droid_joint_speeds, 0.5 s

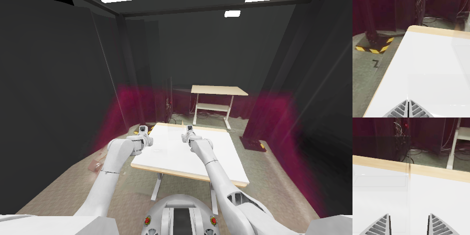R joints -58 9 -14 -89 2 -44 -12, 579 -51 84, 84 9 -53, 10 -99 0, 45. L joints 69 12 3 -121 -35 66 30, 487 239 119, 79 5 -62, 6 -100 -1, 0. Base. Camera -117 27 664, 87 0 -50, 0 -100 0

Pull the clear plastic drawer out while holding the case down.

[0.00, 0.00, 0.00, 0.00, 0.00, 0.00, 0.00, 0.63, 0.00, 0.00, 0.00, 0.00, 0.00, 0.00, 0.00, 0.83, 0.000, 0.000, 0.000]
